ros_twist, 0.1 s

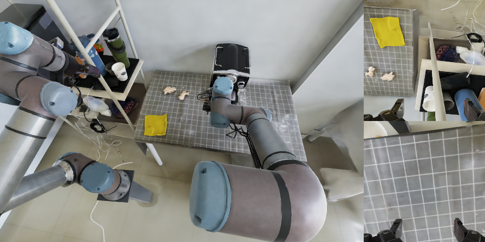R 397 -212 133, 19 -4 -98, 22 98 0, 78. L 377 361 434, 49 -1 -87, 1 100 0, 88. Camera -107 -86 930, 49 6 -87, 7 -100 -4

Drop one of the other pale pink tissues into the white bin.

right_twist: {linear: {x: 0.102, y: 0.277, z: -0.008}, angular: {x: -0.03, y: -0.18, z: 0.02}}
right_gripper: {position: 0.078}
left_twist: {linear: {x: 0.000, y: 0.000, z: 0.000}, angular: {x: 0.00, y: 0.00, z: 0.00}}
left_gripper: {position: 0.088}
